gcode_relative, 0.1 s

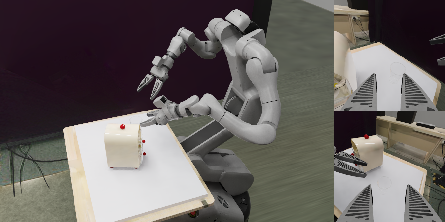R 406 -200 215, 70 32 -63, 50 -86 12, 90. L 456 -48 153, 51 -66 -55, -72 -68 16, 69. Camera 816 1244 1123, -29 -77 -56, -94 35 0

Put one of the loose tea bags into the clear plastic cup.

T1 G91 G1 X6.4 Y2.3 Z0.4 A-0.9 B1.1 C2.4 S84.6
T2 G91 G1 X-0.9 Y13.6 Z3.7 A-1.8 B0.2 C2.3 S58.3
